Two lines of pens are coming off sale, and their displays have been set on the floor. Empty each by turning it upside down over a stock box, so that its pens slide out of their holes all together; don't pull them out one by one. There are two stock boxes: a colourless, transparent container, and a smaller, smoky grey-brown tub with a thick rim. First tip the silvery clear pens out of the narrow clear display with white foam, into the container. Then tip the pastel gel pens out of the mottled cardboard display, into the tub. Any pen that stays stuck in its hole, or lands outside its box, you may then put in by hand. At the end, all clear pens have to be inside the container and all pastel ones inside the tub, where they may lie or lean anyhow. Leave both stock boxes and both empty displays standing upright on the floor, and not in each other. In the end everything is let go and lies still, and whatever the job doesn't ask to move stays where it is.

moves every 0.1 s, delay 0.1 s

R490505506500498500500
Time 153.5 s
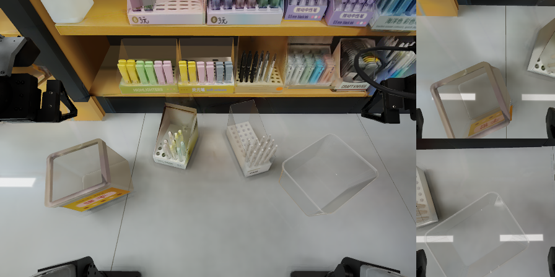C555 R582570314498588548600502500098 L423570315501588547600498502098

R481510513501496500500
R471516519501495501500
R467517522502496501500
R469515523503497501500
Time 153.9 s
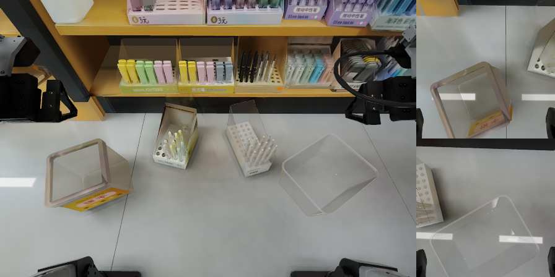C555 R576573317495588547600502506098 L423570315501588547600498502098

R469515523503498501500
R469517524503498500500
R469517523503498500500
R468517523504499500500
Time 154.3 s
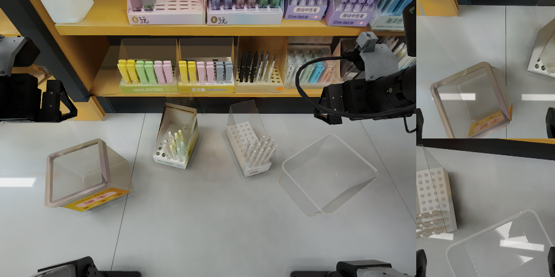C555 R564579323491587548599502514098 L423570315501588547600498502098

R468517522504499501500
R468516521504499501500
R468517521504499501500
R466518521505499500500
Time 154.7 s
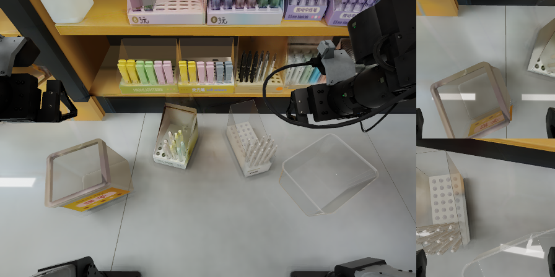C555 R553585328489587549598502520098 L423570315501588547600498502098

R467518520505498500500
R467519521505498501500
R468518521505499501500
R470518519505499501500
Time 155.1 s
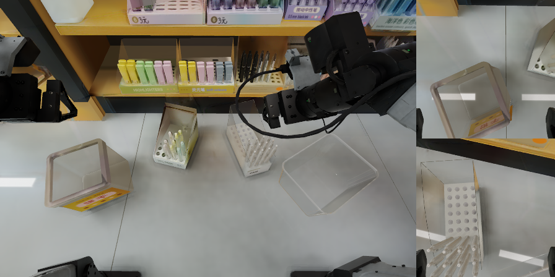C555 R542591333486585551597501525098 L423570315501588547600498502098

R477513515504500501500
R483511513504500501500
R486509513504501501500
R486511511503500501500
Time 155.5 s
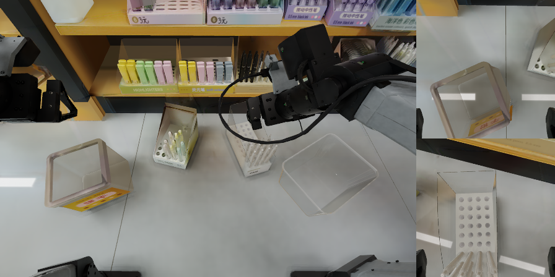C555 R534596337484583553596501528098 L423570315501588547600498502098

R487512510
R490510508
R493507506
R495507505501501500500
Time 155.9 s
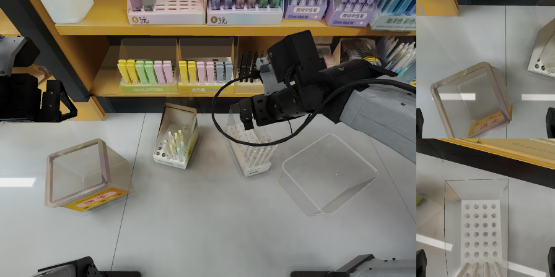C555 R531599339483582554596501529098 L423570315501588547600498502098

R496509505
R496511506
R495512506500500500500
R496510505
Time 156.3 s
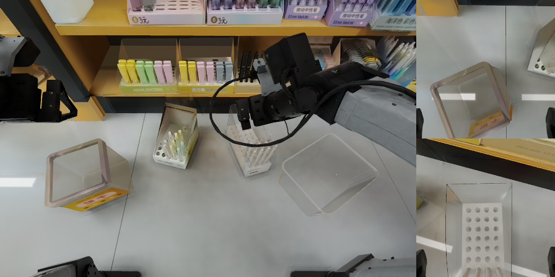C555 R530600340483582555596501529098 L423570315501588547600498502098

R497507503
R497505502
R498504501
R498505501
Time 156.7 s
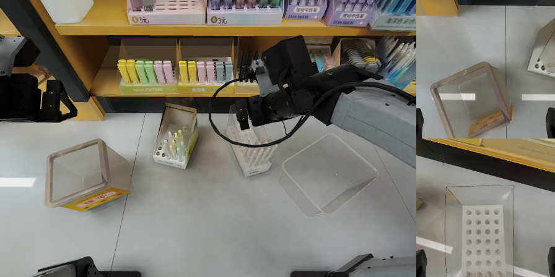C555 R529601341482582555596501529098 L423570315501588547600498502098

R498504500
R499503500
hold
hold
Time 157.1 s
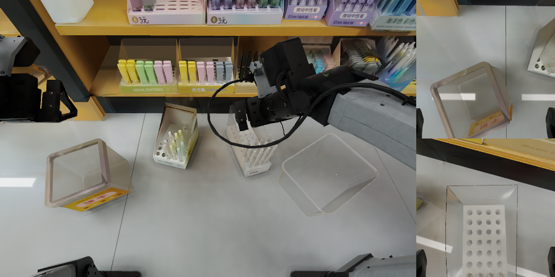C555 R529602341482582555596501530098 L423570315501588547600498502098

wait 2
R498513507501501500500
R495523513
R495524513502501500500
R494522514
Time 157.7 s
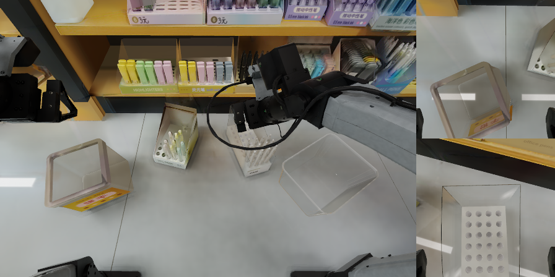C555 R528607343483582554596501529098 L423570315501588547600498502098

R494514514504500501500
R493510515505500502500
R494510513504500501500
R496509510503500501500
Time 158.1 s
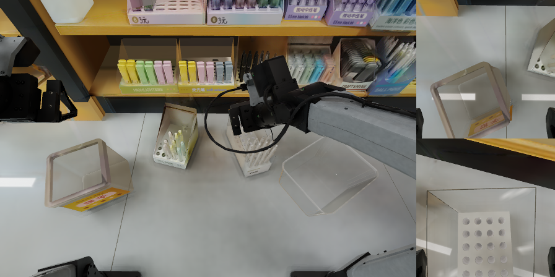C555 R527614346483582555596501528098 L423570315501588547600498502098

R497504508
R497503507
R497504507
R498507506
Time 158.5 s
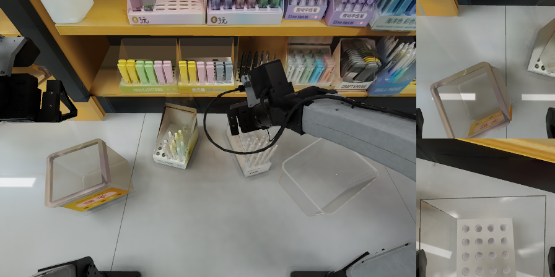C555 R526616348483580557596501528098 L423570315501588547600498502098

R498508506
R499507505
R499504504
R500502503
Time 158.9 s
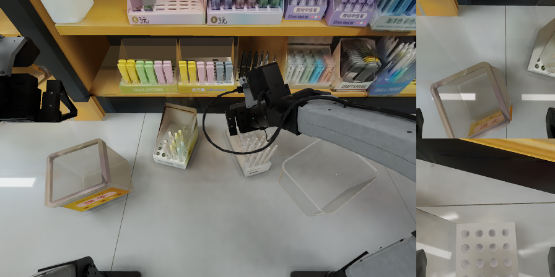C555 R525618349483580557596501528098 L423570315501588547600498502098

hold
hold
hold
hold
R500501501501500500460
